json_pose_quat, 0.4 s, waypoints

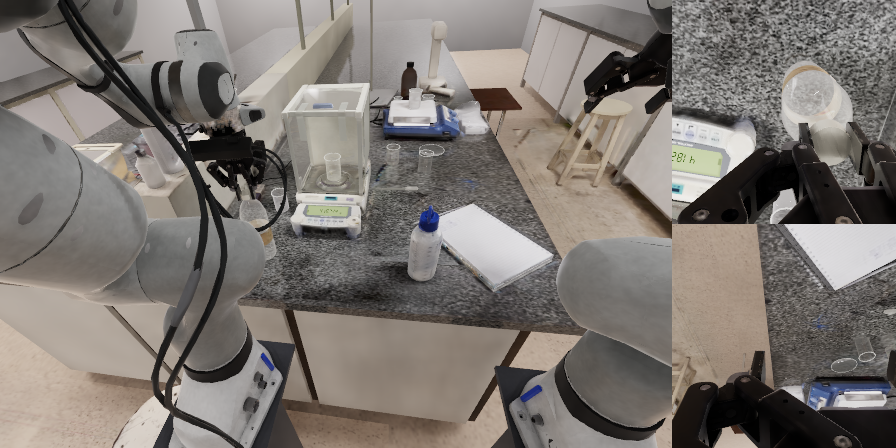R 353 -357 404, 49 1 -87, 3 100 3, 88. L 343 361 213, 0 0 -100, -18 98 0, 30. Camera -234 18 629, 75 16 -65, 15 -99 -7
{"right": {"position": [0.353, -0.357, 0.404], "rotation": [0.251, 0.016, 0.968, 0.010], "gripper": 0.088}, "left": {"position": [0.343, 0.361, 0.213], "rotation": [0.002, 0.090, -0.996, -0.002], "gripper": 0.030}}

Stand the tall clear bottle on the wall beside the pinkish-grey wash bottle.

{"left": {"position": [0.348, 0.366, 0.254], "rotation": [0.001, 0.089, -0.996, -0.003], "gripper": 0.000}}
